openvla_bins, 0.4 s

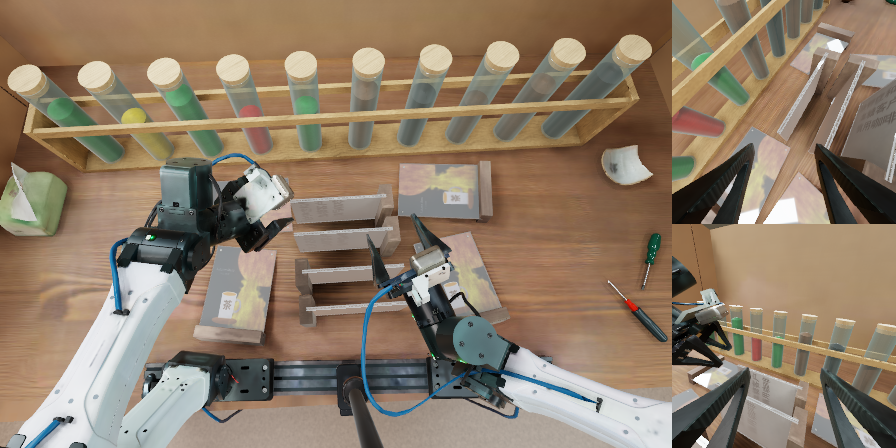R 89 13 571, -41 -89 19, 91 -41 4, 73. L -104 -30 649, 56 -24 79, 56 81 -15, 61. Camera 786, 0 -31 -95

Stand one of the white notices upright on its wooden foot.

121 130 129 128 127 125 198 156 118 137 102 123 181 164
